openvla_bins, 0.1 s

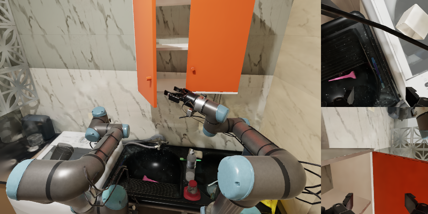R 49 -93 926, -78 -42 47, -60 29 -74, 88. L -334 258 1154, 3 75 66, -85 -33 42, 88. Camera 996, 0 -91 -41

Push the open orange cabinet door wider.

125 126 126 129 127 128 255 127 129 128 128 129 129 255
